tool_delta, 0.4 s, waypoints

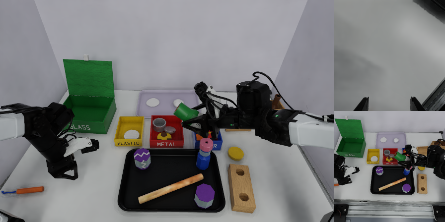R 69 422 452, -89 32 34, -37 -6 -93, 54. L -294 579 375, 18 98 4, 50 -5 -87, 49. Camera 677, 1 66 75, 100 -1 0

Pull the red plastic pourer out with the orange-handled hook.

R500500500500500500459 L378452519509447550499
